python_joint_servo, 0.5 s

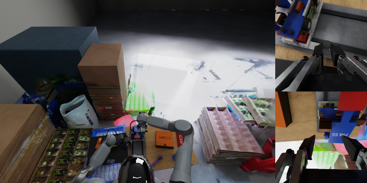R joints -144 -71 92 81 -15 26 -58, 561 -41 250, 21 0 -98, -4 100 -1, 59. L joints 44 -57 3 -89 4 27 57, 466 74 106, 19 -61 -77, -96 -29 -1, 17. Camera -68 -8 1436, 71 1 -71, 1 -100 0
right.servo_j([-2.505, -1.244, 1.614, 1.411, -0.267, 0.450, -1.017])
right.gripper.move(0.059)
left.servo_j([0.761, -0.995, 0.047, -1.554, 0.068, 0.473, 0.992])
left.gripper.move(0.017)

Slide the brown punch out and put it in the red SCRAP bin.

right.servo_j([-2.583, -1.266, 1.586, 1.346, -0.323, 0.426, -0.962])
right.gripper.move(0.058)
left.servo_j([0.967, -0.907, 0.002, -1.778, 0.049, 0.517, 0.914])
left.gripper.move(0.007)
